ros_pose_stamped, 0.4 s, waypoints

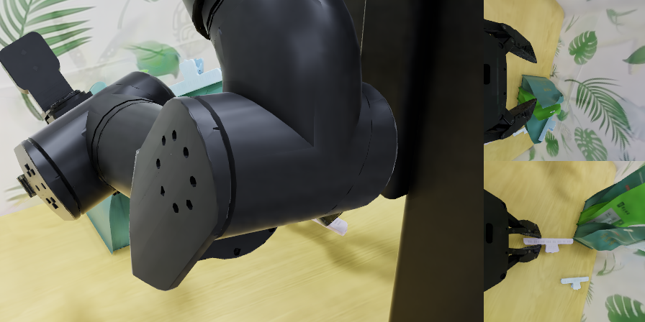R 144 -85 59, 49 18 -85, 35 -94 0, 19. L 263 225 203, 82 -17 -54, 2 -94 34, 91. Camera -552 479 743, 71 -43 -56, -52 -85 0
right_pose: {position: {x: 0.1439, y: -0.0848, z: 0.0593}, orientation: {x: -0.947, y: -0.169, z: -0.268, w: 0.046}}
right_gripper: {position: 0.0187}
left_pose: {position: {x: 0.2634, y: 0.2247, z: 0.2034}, orientation: {x: 0.874, y: 0.090, z: 0.455, w: 0.147}}
left_gripper: {position: 0.0914}

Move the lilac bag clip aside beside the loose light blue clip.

right_pose: {position: {x: 0.2336, y: -0.1250, z: 0.0531}, orientation: {x: -0.963, y: -0.070, z: -0.258, w: 0.020}}
right_gripper: {position: 0.0000}
left_pose: {position: {x: 0.2630, y: 0.2255, z: 0.1902}, orientation: {x: 0.816, y: 0.261, z: 0.444, w: 0.262}}
left_gripper: {position: 0.0605}
